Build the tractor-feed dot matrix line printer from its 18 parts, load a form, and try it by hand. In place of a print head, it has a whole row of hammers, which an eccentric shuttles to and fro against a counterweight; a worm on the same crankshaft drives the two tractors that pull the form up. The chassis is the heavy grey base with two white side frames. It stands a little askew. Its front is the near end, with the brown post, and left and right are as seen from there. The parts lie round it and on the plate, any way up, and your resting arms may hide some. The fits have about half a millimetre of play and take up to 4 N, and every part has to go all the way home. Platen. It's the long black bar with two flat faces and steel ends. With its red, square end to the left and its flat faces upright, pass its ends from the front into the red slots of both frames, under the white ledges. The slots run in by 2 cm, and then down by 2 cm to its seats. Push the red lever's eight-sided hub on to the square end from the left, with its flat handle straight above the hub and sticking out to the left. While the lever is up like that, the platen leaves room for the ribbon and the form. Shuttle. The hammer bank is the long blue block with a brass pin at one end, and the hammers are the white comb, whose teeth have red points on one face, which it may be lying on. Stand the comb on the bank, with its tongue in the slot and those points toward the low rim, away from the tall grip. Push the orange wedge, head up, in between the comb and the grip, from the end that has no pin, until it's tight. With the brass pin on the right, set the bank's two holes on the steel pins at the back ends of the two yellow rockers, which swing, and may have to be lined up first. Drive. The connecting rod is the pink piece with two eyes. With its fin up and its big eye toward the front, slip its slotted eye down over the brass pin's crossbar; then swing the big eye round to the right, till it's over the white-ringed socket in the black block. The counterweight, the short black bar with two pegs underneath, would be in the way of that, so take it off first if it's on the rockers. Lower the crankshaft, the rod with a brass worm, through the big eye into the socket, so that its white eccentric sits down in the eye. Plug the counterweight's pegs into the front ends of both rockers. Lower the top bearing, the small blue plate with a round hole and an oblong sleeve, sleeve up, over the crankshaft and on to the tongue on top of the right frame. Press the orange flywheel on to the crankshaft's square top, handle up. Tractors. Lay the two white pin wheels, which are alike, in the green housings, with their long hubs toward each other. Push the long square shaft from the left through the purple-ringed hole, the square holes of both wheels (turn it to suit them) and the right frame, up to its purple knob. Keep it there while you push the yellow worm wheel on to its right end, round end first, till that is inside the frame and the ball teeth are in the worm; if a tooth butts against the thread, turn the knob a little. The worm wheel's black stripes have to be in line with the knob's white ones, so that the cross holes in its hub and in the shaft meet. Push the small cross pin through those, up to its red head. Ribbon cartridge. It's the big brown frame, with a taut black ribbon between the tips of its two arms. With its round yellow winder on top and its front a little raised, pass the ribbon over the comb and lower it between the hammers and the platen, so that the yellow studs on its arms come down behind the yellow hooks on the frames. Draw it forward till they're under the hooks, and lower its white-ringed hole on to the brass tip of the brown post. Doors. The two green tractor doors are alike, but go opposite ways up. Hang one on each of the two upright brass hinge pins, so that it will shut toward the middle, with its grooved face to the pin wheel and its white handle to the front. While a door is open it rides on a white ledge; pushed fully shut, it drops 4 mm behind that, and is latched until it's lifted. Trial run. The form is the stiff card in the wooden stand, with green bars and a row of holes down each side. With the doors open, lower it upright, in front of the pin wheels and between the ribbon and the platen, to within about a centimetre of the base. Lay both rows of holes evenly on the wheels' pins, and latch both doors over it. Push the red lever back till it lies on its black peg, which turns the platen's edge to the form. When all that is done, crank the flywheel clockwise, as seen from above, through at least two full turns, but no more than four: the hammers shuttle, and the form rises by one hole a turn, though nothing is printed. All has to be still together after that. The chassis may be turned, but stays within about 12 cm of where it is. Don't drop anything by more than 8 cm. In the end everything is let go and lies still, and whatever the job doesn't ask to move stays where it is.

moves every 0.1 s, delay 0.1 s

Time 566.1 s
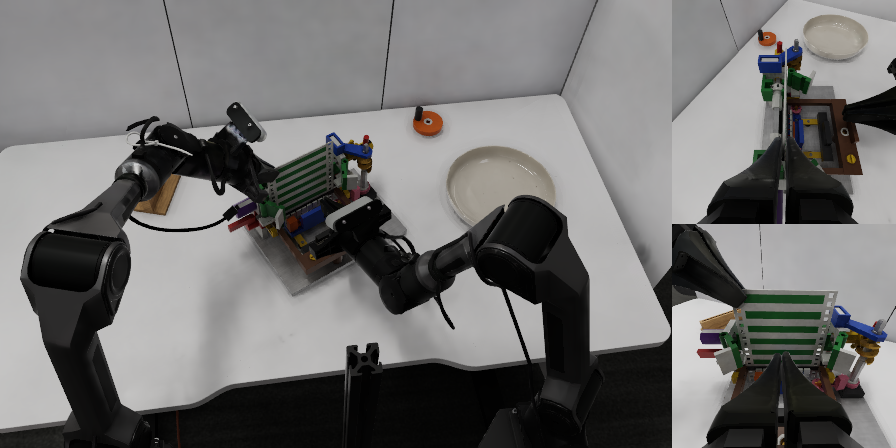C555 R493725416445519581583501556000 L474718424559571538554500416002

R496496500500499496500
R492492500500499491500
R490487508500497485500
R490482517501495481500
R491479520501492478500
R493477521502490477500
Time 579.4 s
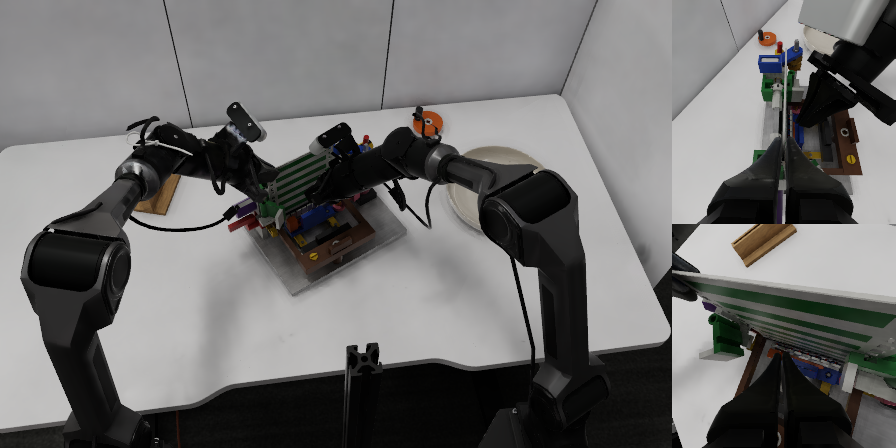C555 R486735426431571517555535576000 L474718425559571538555500416002

R499505500
R499504500
R500502500
hold
hold
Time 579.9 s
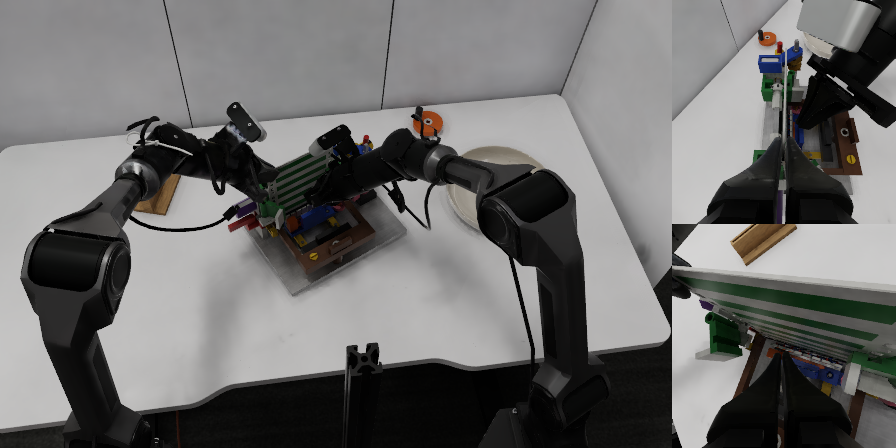C555 R486736426431571516555536576000 L474718425559571538555500416002

hold
R500500504
R500500507
R499499508500501500500
R498496509
R497495510
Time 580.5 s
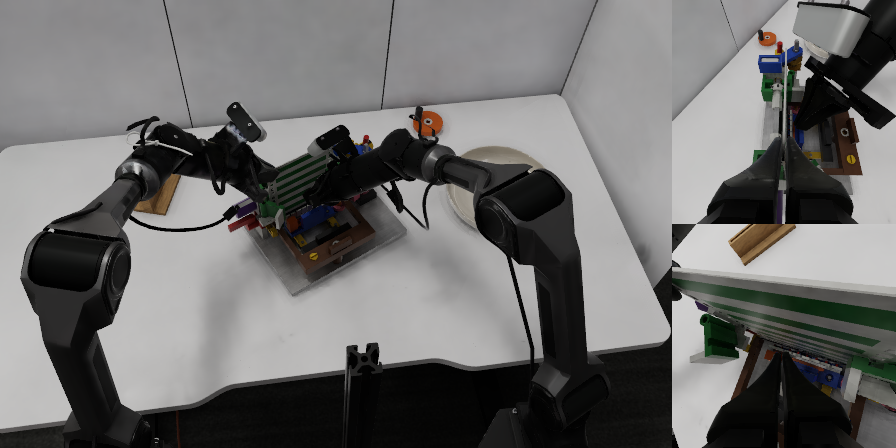C555 R485737427431571516555536575000 L474718425559571538555500416002

R498496508
R498496507
R498497508500500501500
R499496506
R500496505
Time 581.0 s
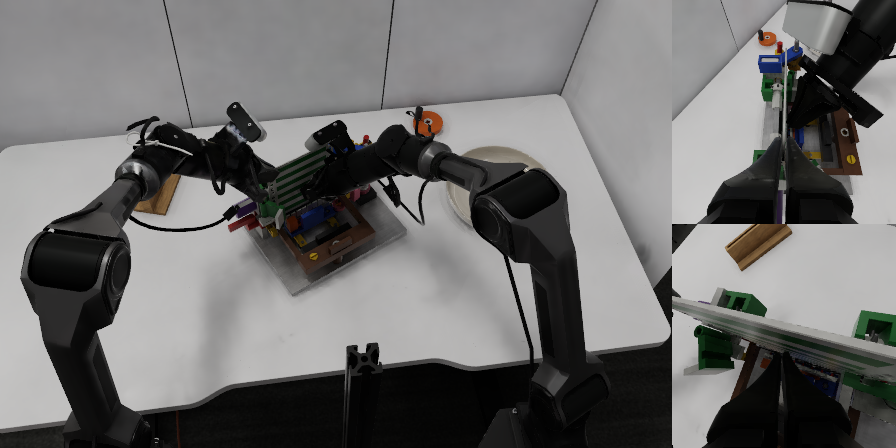C555 R484737429431571517556536575000 L474718425559571538555500416002

R500495504
R501495504
R501495505
R501495504
R501495504
R500496504
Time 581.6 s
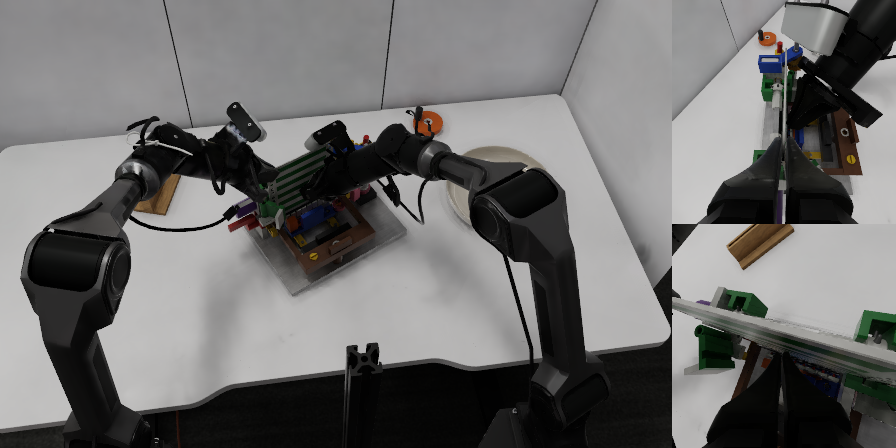C555 R484737429431571515555537575000 L474718425559571538555500416002

R500496504
R500497503
R500497503
R500497503
R500497503
R500498503
R500498503
R500498503
R500498503
R500498502
R500498502
R500498502
R500498502
R500499502
R500499502
R500499502
R500499502
R500499502
R500499502
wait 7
L500500500
L499500500
L499500500500500500514
L499500500500500500513
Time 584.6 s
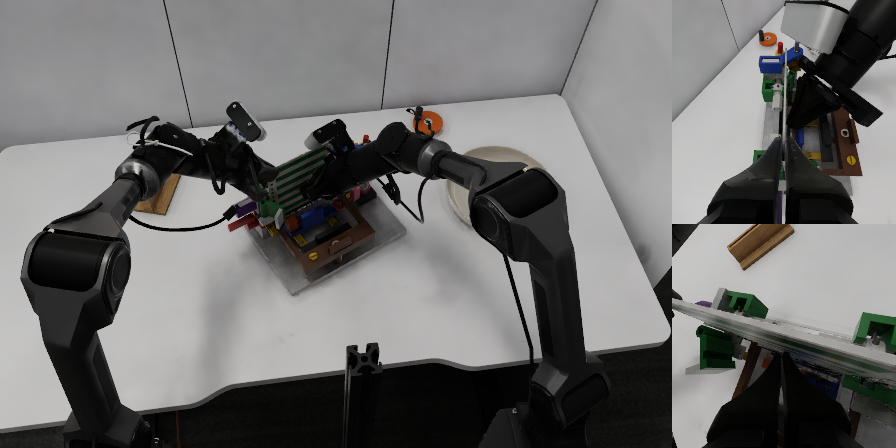C555 R484737429431571515555537575000 L474717425559571539555500416002

L499500500500500500509
L502501497
L502501497
L502501497
L495493492
L488485487
L483474485
L483467485
